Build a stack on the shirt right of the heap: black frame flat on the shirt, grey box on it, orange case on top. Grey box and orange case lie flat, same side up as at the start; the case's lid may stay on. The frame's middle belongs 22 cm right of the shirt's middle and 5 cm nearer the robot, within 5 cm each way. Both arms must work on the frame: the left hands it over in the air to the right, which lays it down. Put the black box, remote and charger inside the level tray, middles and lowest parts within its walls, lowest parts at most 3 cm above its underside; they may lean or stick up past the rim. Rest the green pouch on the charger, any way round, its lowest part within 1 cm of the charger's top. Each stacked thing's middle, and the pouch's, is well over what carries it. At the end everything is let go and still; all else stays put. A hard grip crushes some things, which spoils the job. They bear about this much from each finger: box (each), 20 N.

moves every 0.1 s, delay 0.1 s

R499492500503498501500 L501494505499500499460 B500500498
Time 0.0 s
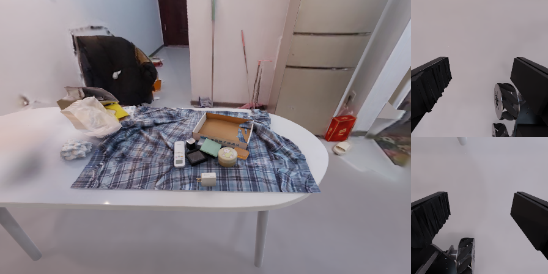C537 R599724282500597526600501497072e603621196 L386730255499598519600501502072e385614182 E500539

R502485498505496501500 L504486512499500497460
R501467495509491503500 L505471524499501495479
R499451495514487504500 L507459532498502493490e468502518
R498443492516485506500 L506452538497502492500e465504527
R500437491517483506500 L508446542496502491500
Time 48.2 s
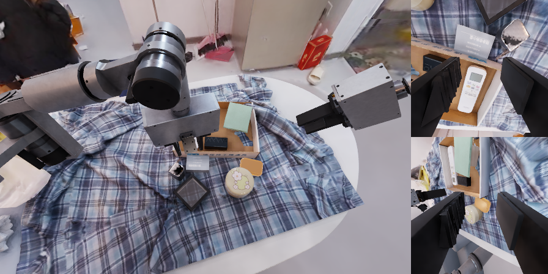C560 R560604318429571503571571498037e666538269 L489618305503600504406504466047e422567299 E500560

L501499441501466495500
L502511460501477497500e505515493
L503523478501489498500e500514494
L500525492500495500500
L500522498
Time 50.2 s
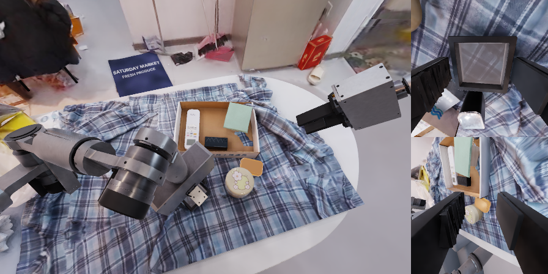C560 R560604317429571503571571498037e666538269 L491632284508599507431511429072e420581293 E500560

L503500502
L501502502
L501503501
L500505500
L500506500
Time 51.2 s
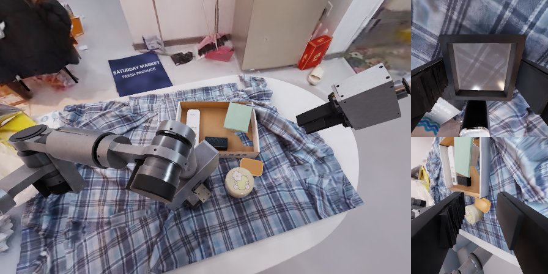C560 R560604317429571503571571498037e666538269 L492636285502600501430502428072e423581292 E500560

hold
hold
hold
hold
R500500500500500500509 L500500500500500500491
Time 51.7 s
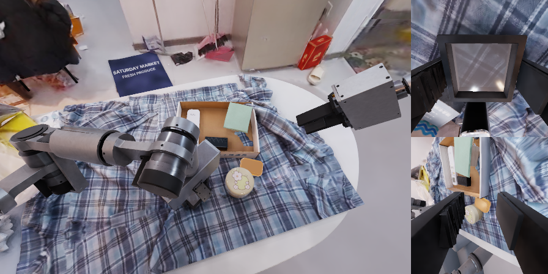C560 R560604317429571503571571498037e666538269 L492636285501600500431500428072e424580292 E500560

R500500500500500500509 L500500500500500500491
L500500500500500500494
L500500500500500500494
L500500500500500500494
L500500500500500500504
L500493500
L500485500
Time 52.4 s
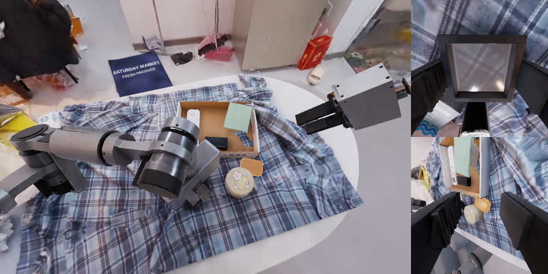C560 R560604317429571503571571498045e666538269 L492636285500600500430500428070e424580293 E500560

R493500498500500502500 L501471501
R485500497 L501459502500499499500
R468500493500499505500 L506462513497489492500
R452498490500498509500 L510470523494480486500
R444500486499498509500 L512481532492471482500
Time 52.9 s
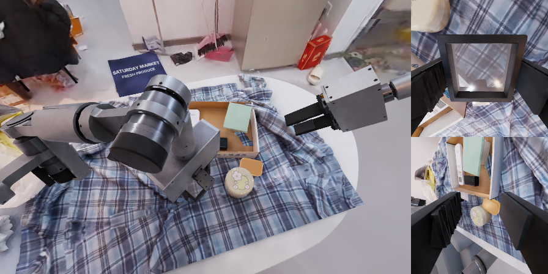C560 R550604316425566503566575498045e663538274 L494620288508600497439503421070e424575295 E500560

R437500485499498510500 L514488538491465478500
R441500485499498510500 L511493538491467479500
R447501486499498509500 L510494534492470481500
R464501490500498505500 L506496523495480487500
R477501493499499503500 L503498514497488492500e485507498
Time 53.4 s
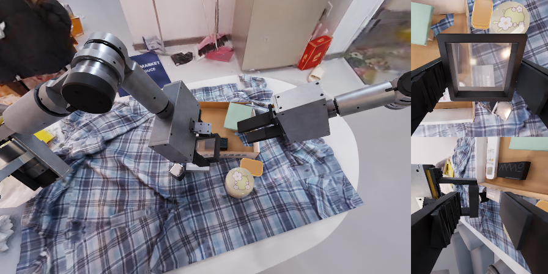C560 R519603309414552500552586500045e650542287 L501613307547588500496502400070e408583295 E500560

R490500497 L501500505498494497500e492501500
R498501499
hold
hold
R492502501501499501500
R485505503
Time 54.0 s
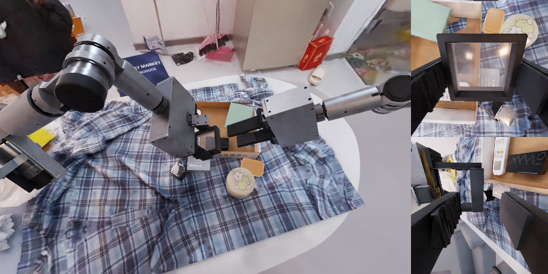C560 R516603309413550500550587500045e646544290 L501612310550586501502500400070e404584295 E500560

R480509501
R478510500
R480510499
R484509499
R491505499
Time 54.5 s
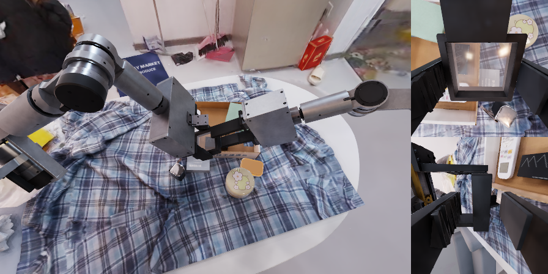C560 R507607310413549500549587500045e638547295 L501612309550586501502500400070e404584295 E500560

R498501499
hold
hold
R500500500500500500468
R500500500500500500468
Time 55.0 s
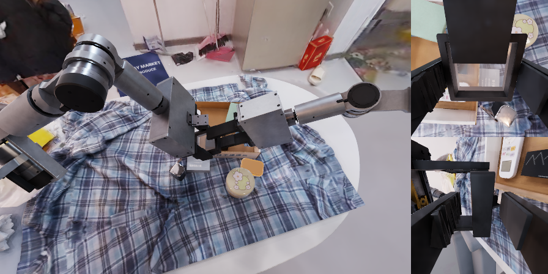C560 R505608310413549499549587500023e636548296 L501612309550586501502500400070e404584295 E500560

R500500500500500500490
R500500500500500500494
R500500500500500500494
R500500500500500500494
R500500500500500500504
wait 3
L500500500500500500514
hold
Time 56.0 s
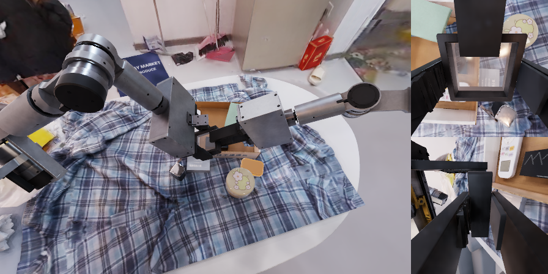C560 R505608310413550499550587501019e636548296 L501612309550586501502500400070e404584295 E500560

hold
hold
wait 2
L496493500
L492486500
L482477502
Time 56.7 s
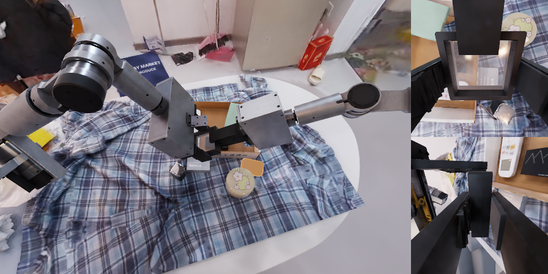C560 R505608309413550499550587501019e637548296 L500612309549587501501500400072e403583295 E500560

L472470504
R507498500 L456476510
R514496500 L443485514
R532495502 L444490514
R548494504 L447491513
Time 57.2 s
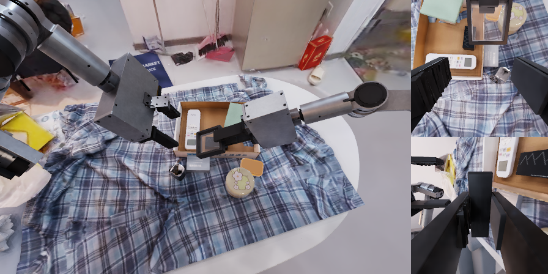C560 R511606309413549498549587501019e643547292 L475600313550587501501500400072e389580297 E500560

R560500509500502499500 L463494510
R565506511500503498500 L478496506
R565509510500503498500 L490498503
R565509510499503498500 L498500501
R550513508499503498500
